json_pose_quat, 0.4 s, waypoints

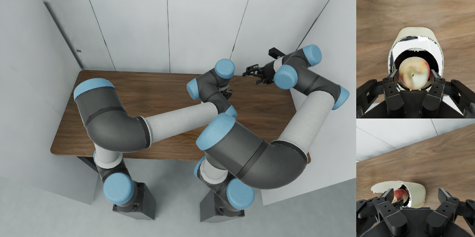R 507 -325 270, 31 45 -84, -4 -87 -48, 85. L 467 -170 170, 24 -5 -97, 18 98 -1, 59. Camera -151 9 1010, 50 1 -87, 4 -100 1
{"right": {"position": [0.507, -0.325, 0.270], "rotation": [0.244, -0.957, 0.057, -0.148], "gripper": 0.085}, "left": {"position": [0.467, -0.170, 0.170], "rotation": [0.121, 0.088, 0.989, -0.016], "gripper": 0.059}}

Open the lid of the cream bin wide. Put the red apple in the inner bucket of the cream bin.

{"right": {"rotation": [0.243, -0.957, 0.057, -0.149]}, "left": {"position": [0.474, -0.170, 0.138], "rotation": [0.117, 0.091, 0.989, -0.016], "gripper": 0.072}}
